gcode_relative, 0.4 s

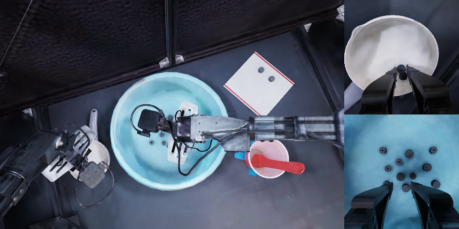R 211 62 37, 12 18 -98, 83 -56 0, 29. L 233 334 20, -14 7 -99, -54 83 13, 13. Camera 132 98 751, 19 -6 -98, -31 -95 0

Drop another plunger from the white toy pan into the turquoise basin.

T1 G91 G1 X11.4 Y-71.2 Z56.3 A0.4 B0.1 C-4.5 S30.0
T2 G91 G1 X2.1 Y-0.4 Z13.2 A-0.1 B0.0 C0.0 S3.8
